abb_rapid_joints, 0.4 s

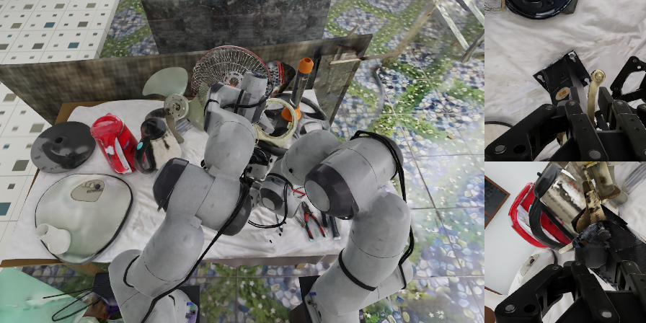R joints 17 18 13 -147 153 115 52, 458 98 142, 57 81 -15, 45 -46 -76, 29. L joints -61 35 41 -93 -14 100 -120, 528 24 174, -23 26 -94, -96 -22 18, 26. Camera -119 34 1142, 53 -3 -85, -7 -100 -1
T_ROB_R: MoveAbsJ [17.1,18.4,12.6,-146.9,153.1,114.6,52.4], vmax, fine, tool0;
T_ROB_R: g_MoveTo 28.6;
T_ROB_L: MoveAbsJ [-61.5,35.1,41.0,-92.6,-14.1,100.3,-120.0], vmax, fine, tool0;
T_ROB_L: g_MoveTo 26.2;

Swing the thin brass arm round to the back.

T_ROB_R: MoveAbsJ [12.3,23.2,13.8,-146.3,146.6,106.7,76.3], vmax, fine, tool0;
T_ROB_R: g_MoveTo 0.0;
T_ROB_L: MoveAbsJ [-61.4,35.1,41.0,-92.6,-14.2,100.6,-120.0], vmax, fine, tool0;
T_ROB_L: g_MoveTo 26.3;
